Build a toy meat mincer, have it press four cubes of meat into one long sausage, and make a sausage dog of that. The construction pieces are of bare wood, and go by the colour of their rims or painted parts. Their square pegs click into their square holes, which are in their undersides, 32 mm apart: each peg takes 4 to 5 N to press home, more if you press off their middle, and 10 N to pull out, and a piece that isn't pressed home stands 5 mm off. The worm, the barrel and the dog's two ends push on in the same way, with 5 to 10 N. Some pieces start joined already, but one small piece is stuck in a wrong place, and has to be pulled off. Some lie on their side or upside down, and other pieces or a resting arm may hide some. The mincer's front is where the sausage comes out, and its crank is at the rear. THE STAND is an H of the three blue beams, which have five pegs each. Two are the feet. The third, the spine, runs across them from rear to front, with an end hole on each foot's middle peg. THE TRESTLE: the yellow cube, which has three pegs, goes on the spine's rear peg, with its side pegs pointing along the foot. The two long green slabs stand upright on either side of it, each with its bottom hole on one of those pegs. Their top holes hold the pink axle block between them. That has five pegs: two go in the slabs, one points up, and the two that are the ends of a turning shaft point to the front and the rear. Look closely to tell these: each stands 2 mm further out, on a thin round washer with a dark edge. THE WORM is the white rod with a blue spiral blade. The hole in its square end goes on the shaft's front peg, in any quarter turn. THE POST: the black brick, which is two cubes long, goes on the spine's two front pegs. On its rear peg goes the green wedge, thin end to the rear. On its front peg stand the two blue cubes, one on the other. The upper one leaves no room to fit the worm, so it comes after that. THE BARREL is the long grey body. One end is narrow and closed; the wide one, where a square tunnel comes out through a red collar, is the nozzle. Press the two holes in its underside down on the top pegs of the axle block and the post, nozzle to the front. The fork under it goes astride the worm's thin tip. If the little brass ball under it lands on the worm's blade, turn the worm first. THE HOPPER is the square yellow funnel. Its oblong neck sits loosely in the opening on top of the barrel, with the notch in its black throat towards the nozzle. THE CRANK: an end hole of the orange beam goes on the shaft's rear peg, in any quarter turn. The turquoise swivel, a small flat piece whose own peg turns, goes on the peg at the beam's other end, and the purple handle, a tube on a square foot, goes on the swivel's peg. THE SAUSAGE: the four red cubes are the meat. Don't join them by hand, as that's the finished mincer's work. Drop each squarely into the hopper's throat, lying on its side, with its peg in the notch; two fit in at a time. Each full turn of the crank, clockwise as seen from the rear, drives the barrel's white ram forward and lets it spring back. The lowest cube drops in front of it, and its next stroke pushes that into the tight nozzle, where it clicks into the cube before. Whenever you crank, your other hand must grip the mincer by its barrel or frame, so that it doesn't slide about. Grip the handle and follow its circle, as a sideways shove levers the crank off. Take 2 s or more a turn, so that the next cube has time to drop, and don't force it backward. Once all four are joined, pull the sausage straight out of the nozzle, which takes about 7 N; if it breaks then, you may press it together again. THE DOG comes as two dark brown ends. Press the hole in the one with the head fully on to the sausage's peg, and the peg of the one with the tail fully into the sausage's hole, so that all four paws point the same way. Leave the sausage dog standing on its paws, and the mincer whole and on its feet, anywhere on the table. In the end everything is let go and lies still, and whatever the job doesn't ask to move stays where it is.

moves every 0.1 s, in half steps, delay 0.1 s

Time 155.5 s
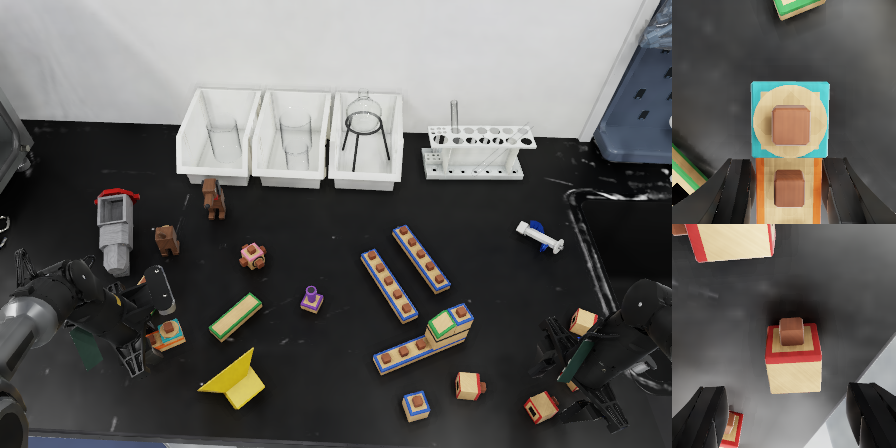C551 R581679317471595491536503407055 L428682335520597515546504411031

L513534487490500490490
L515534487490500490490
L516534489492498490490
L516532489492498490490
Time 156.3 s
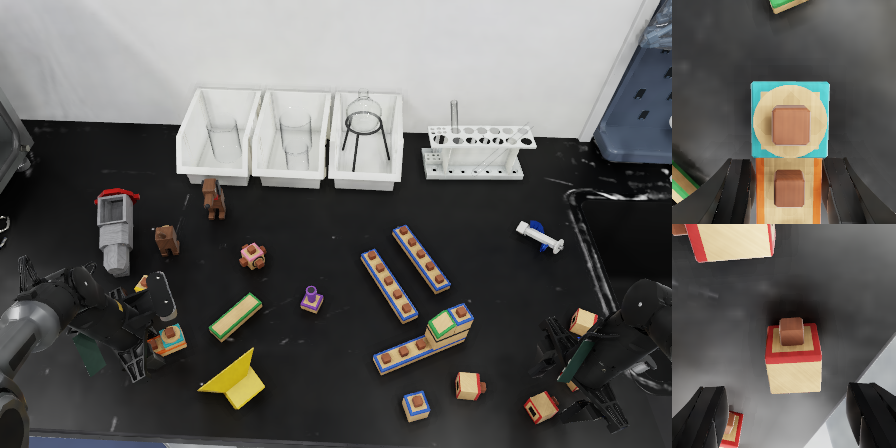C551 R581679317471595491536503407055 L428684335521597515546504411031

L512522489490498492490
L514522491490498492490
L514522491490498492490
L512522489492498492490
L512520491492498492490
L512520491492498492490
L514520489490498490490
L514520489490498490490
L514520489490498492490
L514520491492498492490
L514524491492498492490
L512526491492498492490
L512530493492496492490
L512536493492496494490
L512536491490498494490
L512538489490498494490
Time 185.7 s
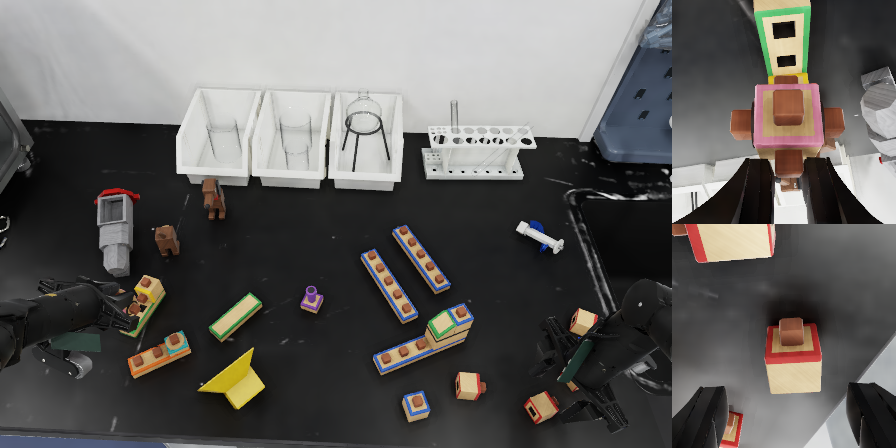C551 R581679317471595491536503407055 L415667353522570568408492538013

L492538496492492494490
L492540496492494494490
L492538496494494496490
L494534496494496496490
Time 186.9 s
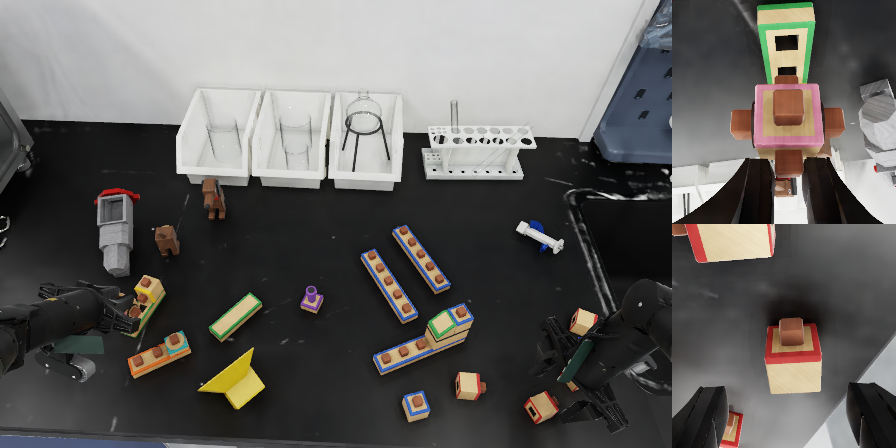C551 R581679317471595491536503407055 L414669353521569569407494535013

L496528498494498496490
L496528498494498496490
L496528496492496496490
L496530496492496496490
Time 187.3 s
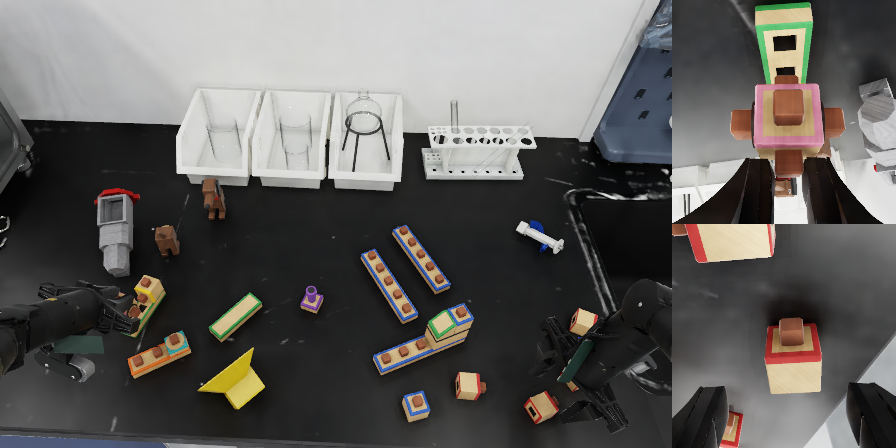C551 R581679317471595491536503407055 L414669353521569569407493535013

L496530496492496494490
L494536496492496494490
L494540496492494494490
L494540496492494494490
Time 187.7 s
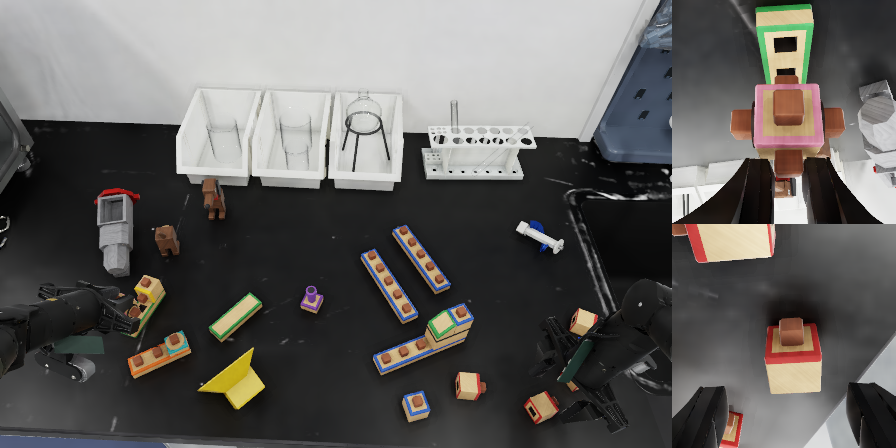C551 R581679317471595491536503407055 L414669353521570569406494535013

L494538496492494494490
L494534496492496496490
L494532496492496496490
L494530496492498496490
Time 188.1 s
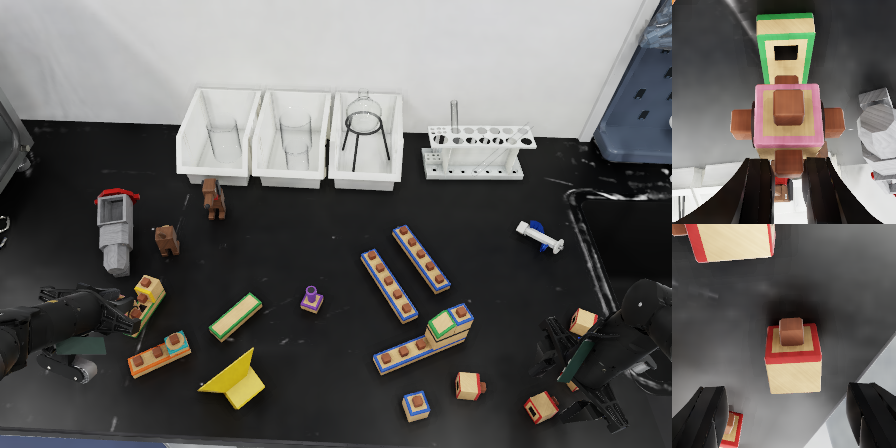C551 R581679317471595491536503407055 L414671353521570569406495534013

L496530496492498496490
L496528496494498496490
L496528496494498496490
L496528496494498496490
L498528496492498496490
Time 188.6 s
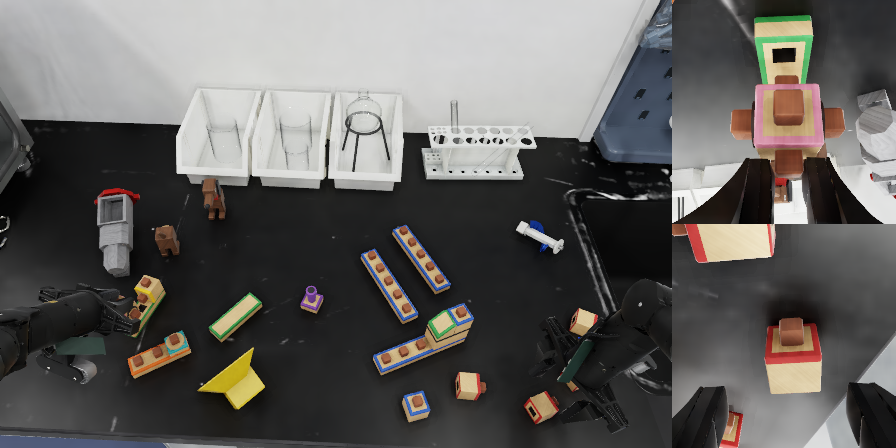C551 R581679317471595491536503407055 L414671353521570569406495534013

L498528496492498496490
L498528496492498496490
L498528496494498496490
L498528496494498496490
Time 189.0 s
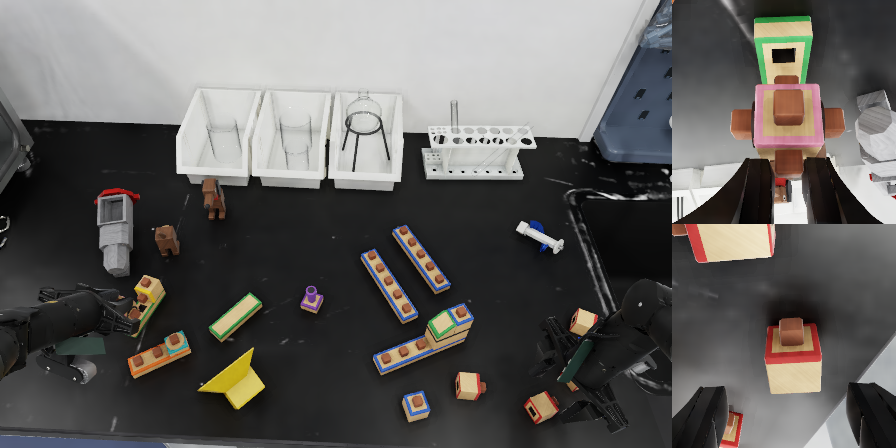C551 R581679317471595491536503407055 L414671353521570569406495533013

L498528496494498496490
L498528496492498496490
L498528496492498496490
L498534496490496494490
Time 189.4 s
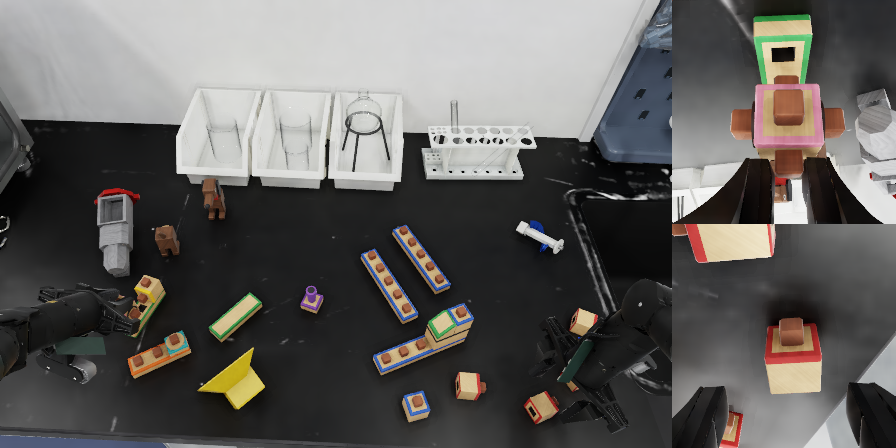C551 R581679317471595491536503407055 L414671353521570569406495533013

L498540494488496495490
L498540494488498495490
L498536496490498496490
L496532496490498496490
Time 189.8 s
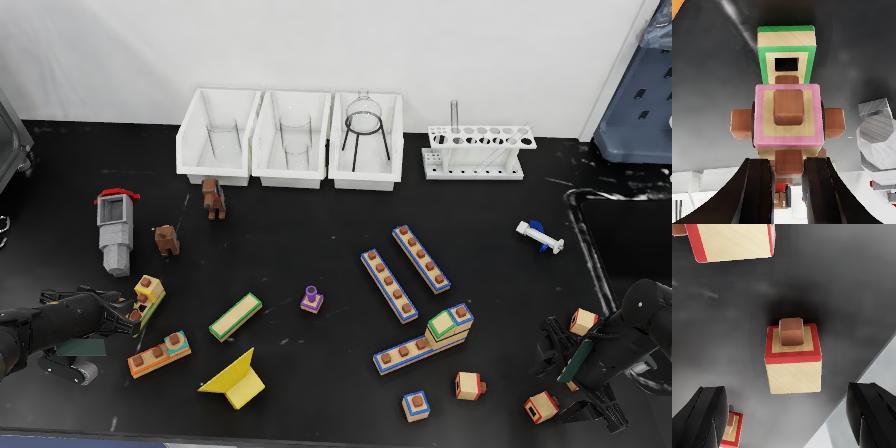C551 R581679317471595491536503407055 L414672352521571567406497533013

L496528498492498496490
L498526498492498496490
L496524498494498496490
L496524498494498496490
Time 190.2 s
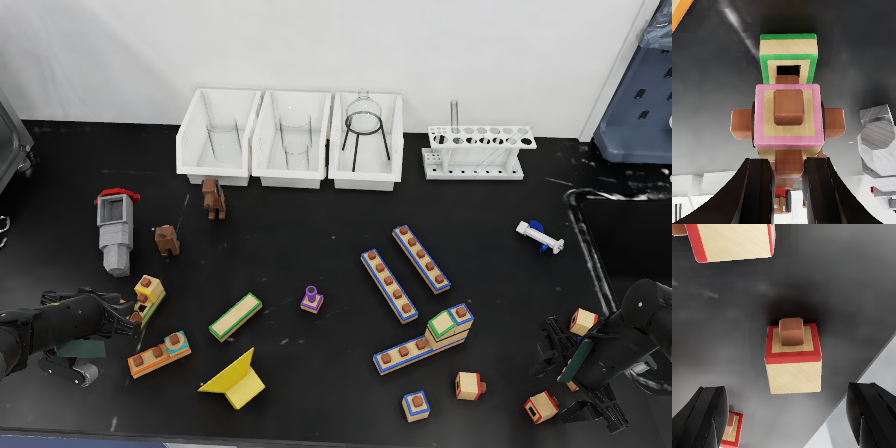C551 R581679317471595491536503407055 L414673352521572567406498533013

L496524498494498498490
L498524500494498498490
L498524500494498496490
L496524498494498496490
L498524498494498496490
L498524500494498496490
L498524498494498498490
L498524498494498496490
L498524498494498496490
L498526500494498496490
L496528502494498496490
L496532502494500496490
L496534502494500496490
L496532500494498496490
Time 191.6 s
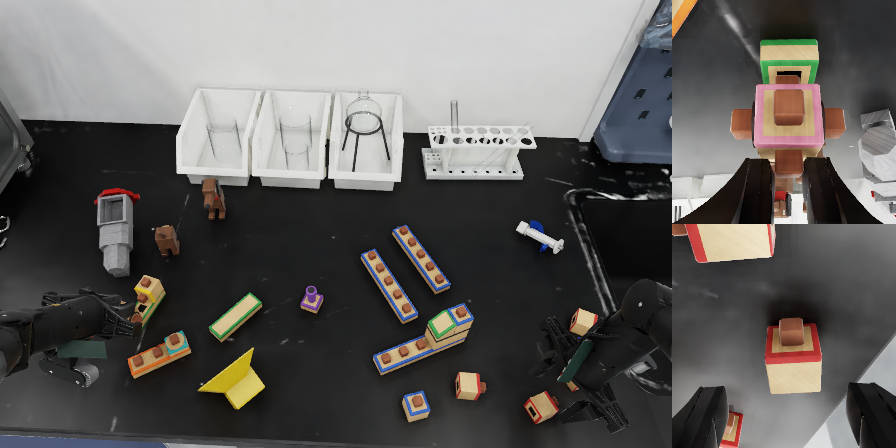C551 R581679317471595491536503407055 L414675352522572566406498533013

L496528500496498496490
L496528500494498496490
L496528498494498496490
L496526498494498496490
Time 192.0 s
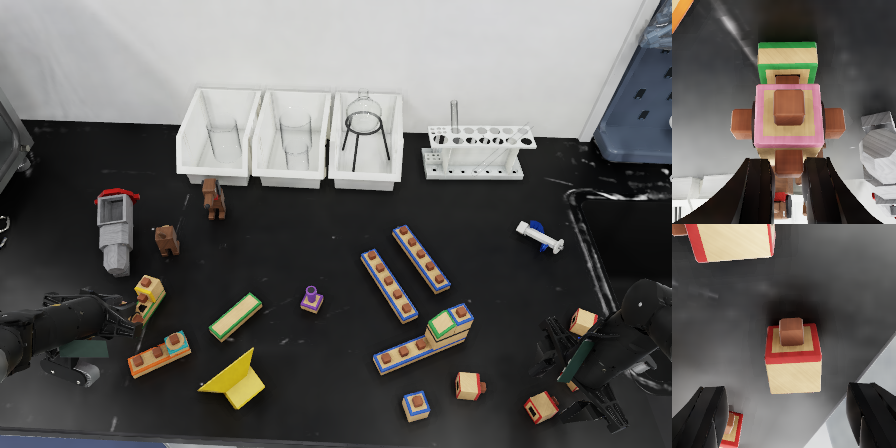C551 R581679317471595491536503407055 L414675352522572566406498533013

L496524498494498498490
L496524498494498498490
L496524498494498496490
L498524498494498496490
L498524498494498496490
L498524498494498496490
L498524498494498496490
L498524498494498496490
L498520498
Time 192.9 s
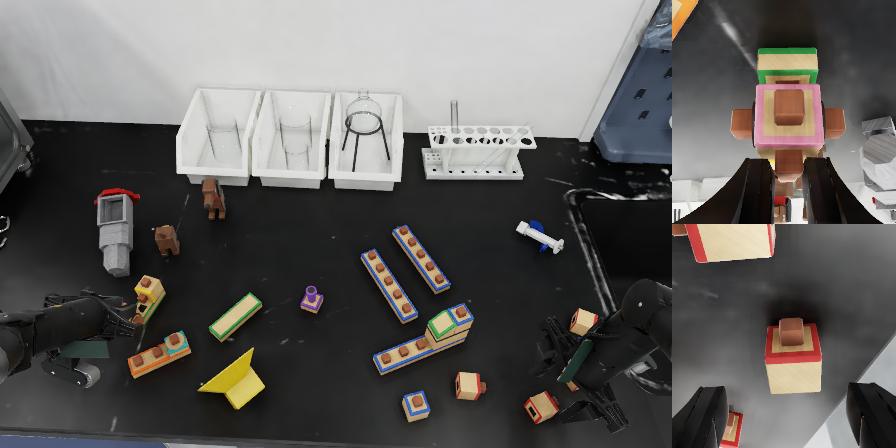C551 R581679317471595491536503407055 L413676352522572565406499533013

L498514498
L498512498
L498512498
L498512498
L498512498
L498510498
L500508498
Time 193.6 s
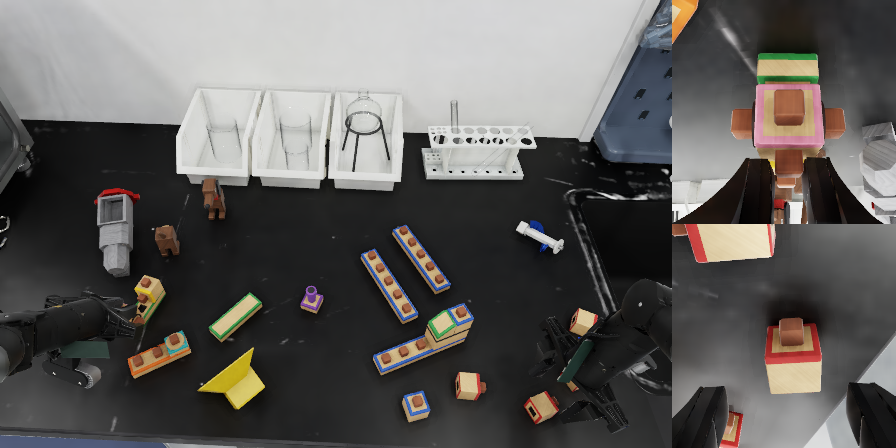C551 R581679317471595491536503407055 L413677352522573565405500532013

L500506498
L500504498
L500504498
L500504498
L500504498
L500504498
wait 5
L500504498
L502506496
L502512492498502502490
L502516490
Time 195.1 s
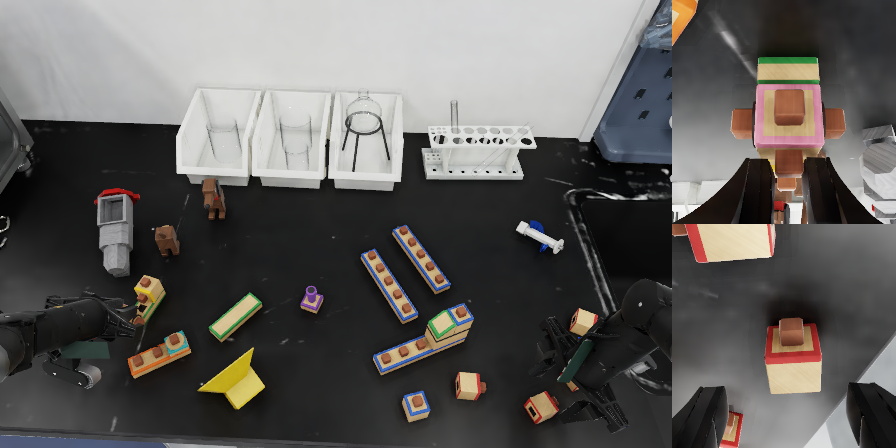C551 R581679317471595491536503407055 L413677352523573565405500533013

L501520488
L501524484
L503528482494502502490
L503532480492502502490
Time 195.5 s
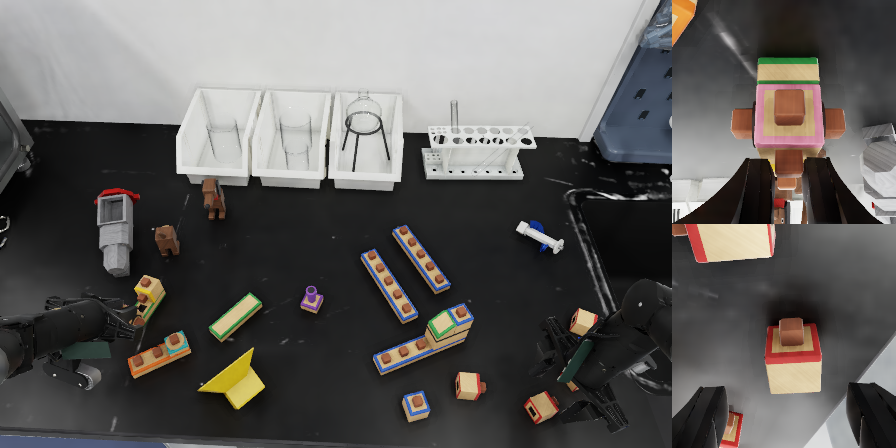C551 R581679317471595491536503407055 L413677352523571566406500533013

L505536478490504502490
L505538476490504502490
L505538476490502502490
L505538476490502502490
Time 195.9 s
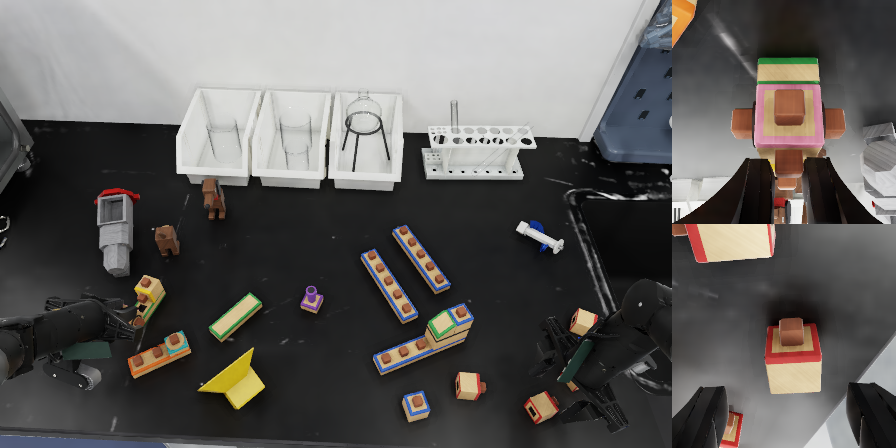C551 R581679317471595491536503407055 L413677352523571567406500533013

L505530480492502500490
L503524484494502500490
L504516490496500500490
L502506494498500500490
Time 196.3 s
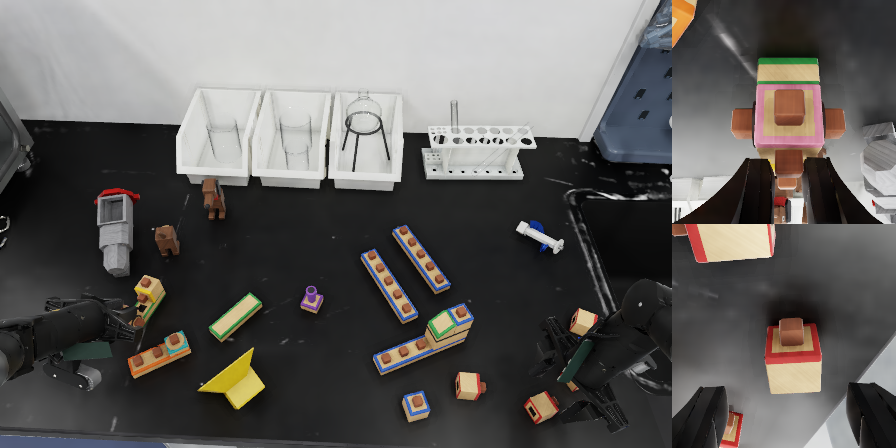C551 R581679317471595491536503407055 L413677352523571567406500533013

L502504496
L500500498500500500490
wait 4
L500502498500500502525
L500502500500500502525
L500498500502500502518
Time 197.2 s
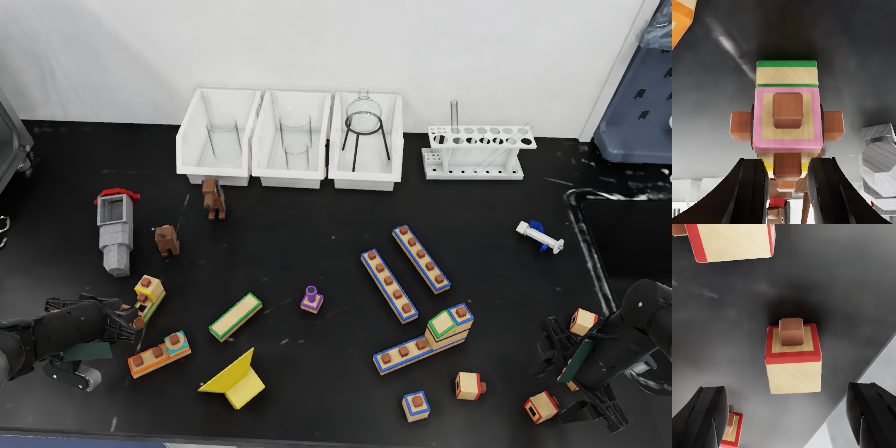C551 R581679317471595491536503407055 L412678352521571567405498532034

L504498500
L506496498
L504492496
L501482486
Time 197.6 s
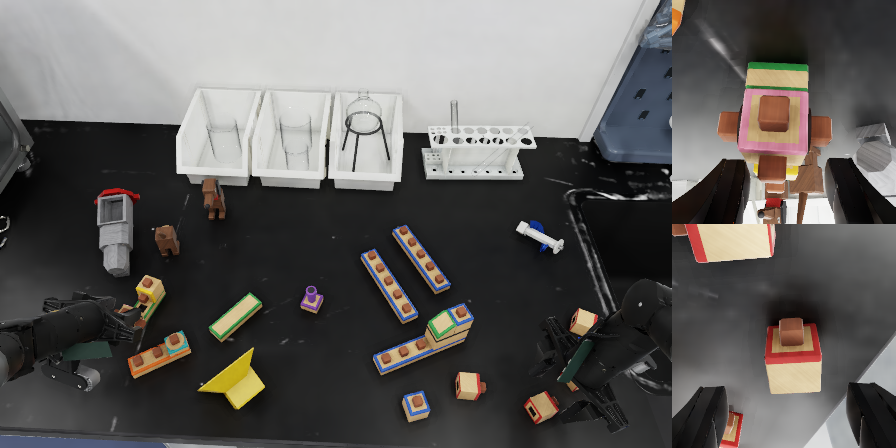C551 R581679317471595491536503407055 L412678352521571567405498532036

L497470476
L499458470504506504500
L501446470506510506500
L507442486511518514500
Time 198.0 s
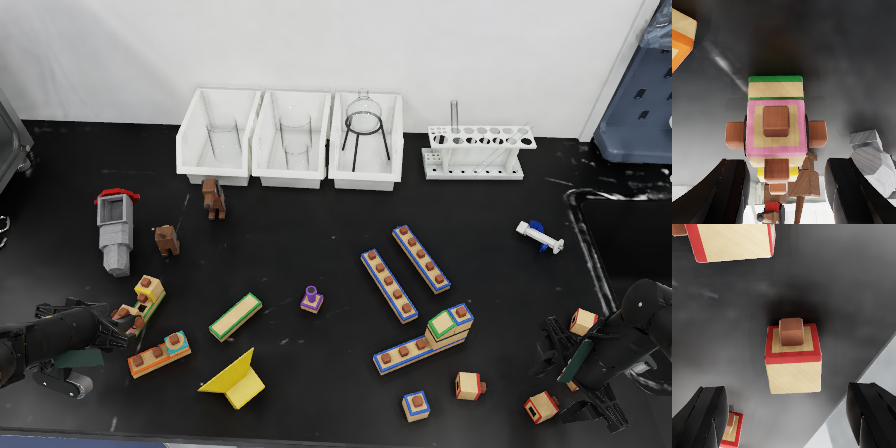C551 R581679317471595491536503407055 L410676348520572566406496533036

L514444497513526519500
L520450507515532525500
L523450517518538531500
L525450523520540533506
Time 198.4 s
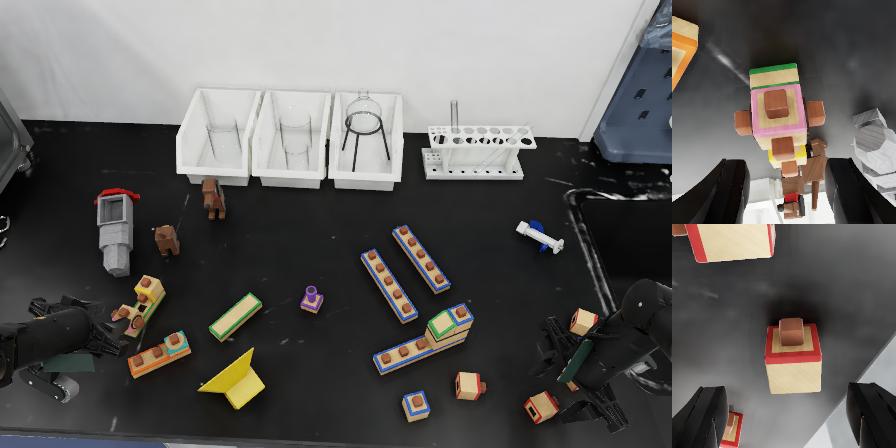C551 R581679317471595491536503407055 L412673347521573566412485545036

L525450525522540535506
L525452523520540535500
L525452523520542535500
L523454521520540535500
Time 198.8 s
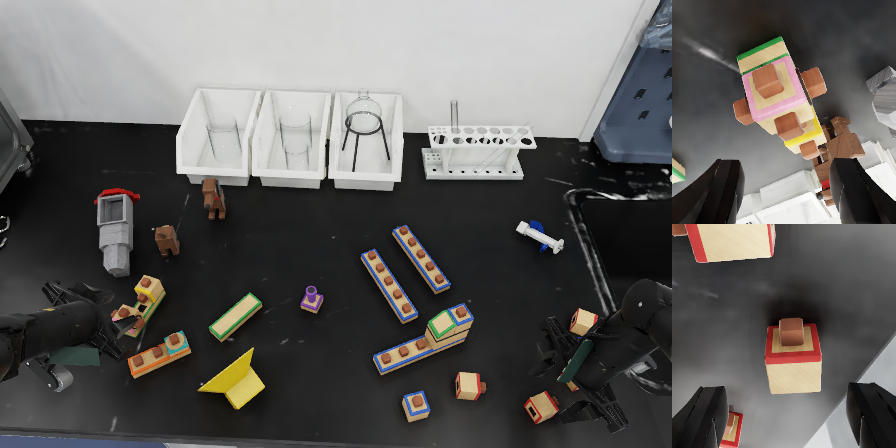C551 R581679317471595491536503407055 L415671349522572565427468561042

L525456521520542535500
L527458519520542535505
L527458519520542535505
L527462519518542535500
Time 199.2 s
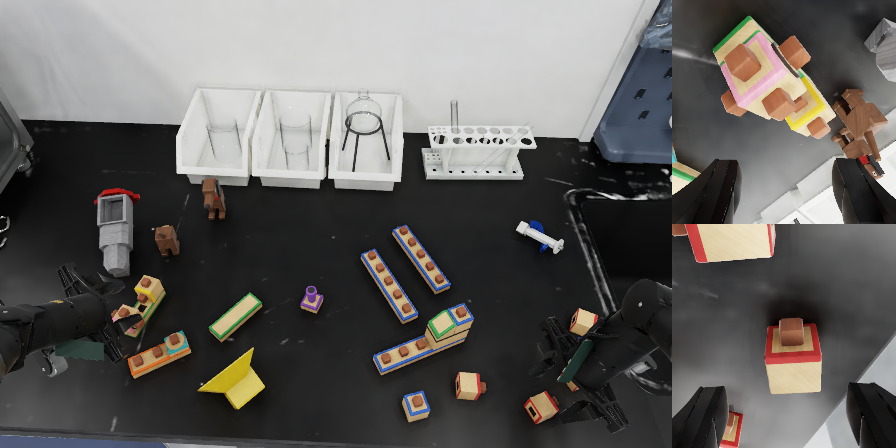C551 R581679317471595491536503407055 L418670351524572565449453572046

L527462519518542535500
L527464519518542535500
L527468517518540535500
L527470517518540533505
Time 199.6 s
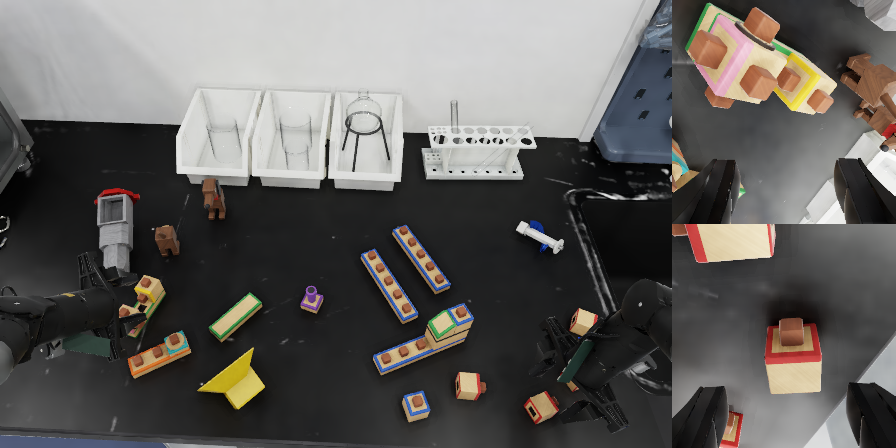C551 R581679317471595491536503407055 L422669352525573563474442577046

L525472517518540533505
L523472517518542535505
L523474517518542535500
L525476517516542535500
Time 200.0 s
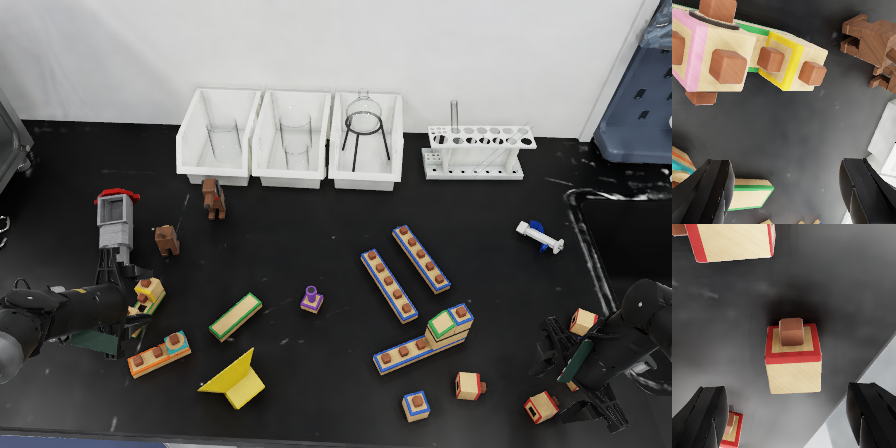C551 R581679317471595491536503407055 L426669352527574562502436577053

L525476517516542533500
L525478517518542533500
L525478515518542533500
L523476515518540531505
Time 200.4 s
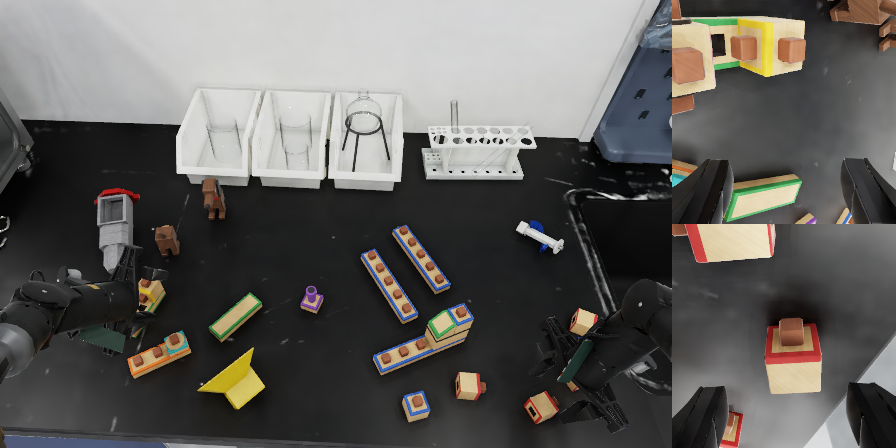C551 R581679317471595491536503407055 L430670353529576559529435570053

L521474515517536529505
L517474515515530525500
L517474515515530523500
L517474515517530523500
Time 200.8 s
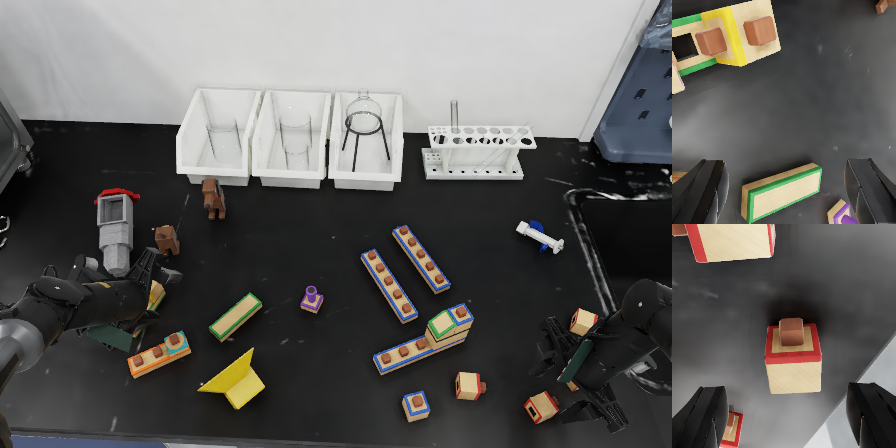C551 R581679317471595491536503407055 L433670353530577557548437561057

L517474515515528523500
L511474514513520515500
L505472514510510510500
L503472514510506508500
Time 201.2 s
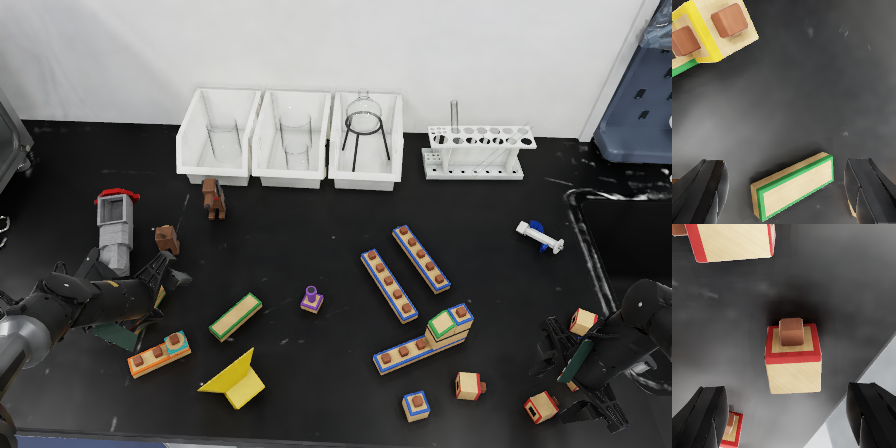C551 R581679317471595491536503407055 L435671353531578555559439553057

L501470514510504506500
L501470514510502506500
L501470514510502504500
L501470514510502504500
L501470514510502504500
L501470514510502504500
L501470514510502504500
L501470514510502504500
L501470514510502504500
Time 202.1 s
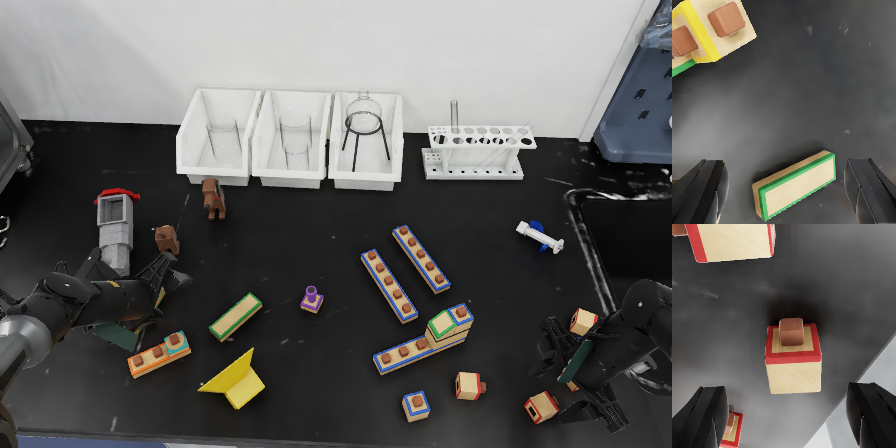C551 R581679317471595491536503407055 L435671353531578555560439552057

L501470514510502504500
L501472514508502504500
L500478510508500502500
L500484506
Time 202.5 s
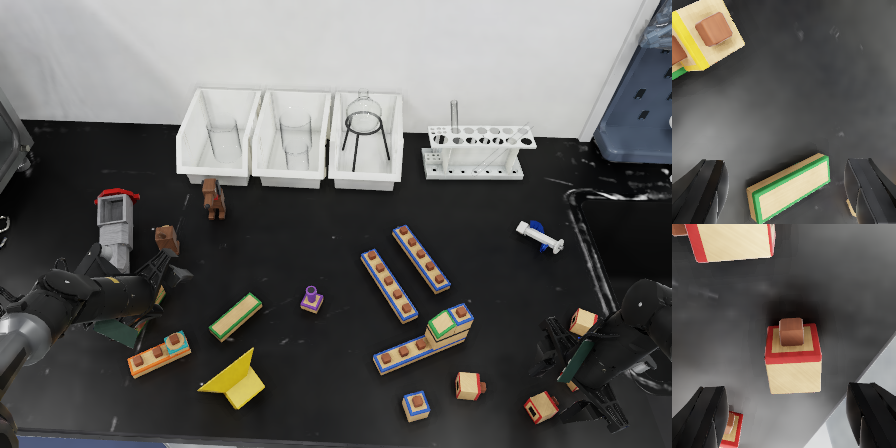C551 R581679317471595491536503407055 L435669354531577556561439550057

L500488502
L498488502
L498488502
L498488502
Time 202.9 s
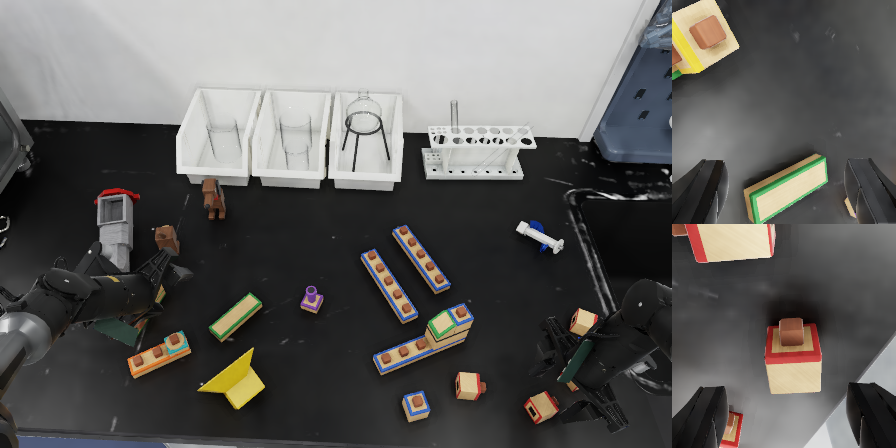C551 R581679317471595491536503407055 L436669354531576557561438550057

L498488502
L498488502
L498488502
L498490502
L498494500
hold
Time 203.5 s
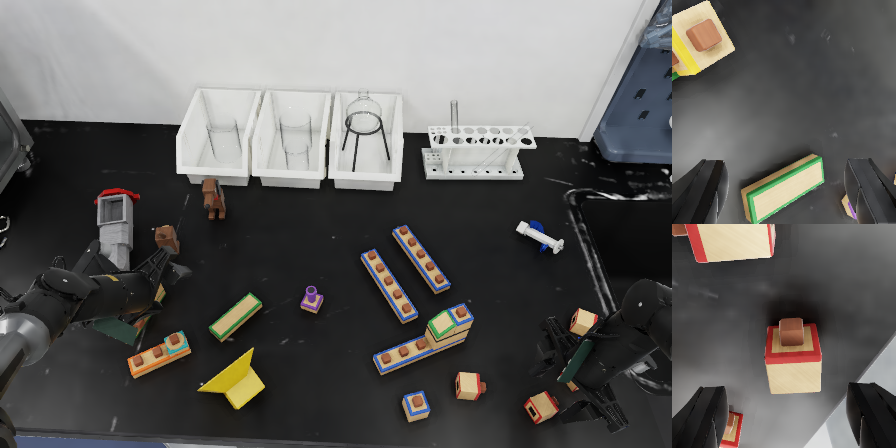C551 R581679317471595491536503407055 L436668354531576558561438549057

hold
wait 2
L506504502502512510500
L514506501505524520500
L520508501507536528500
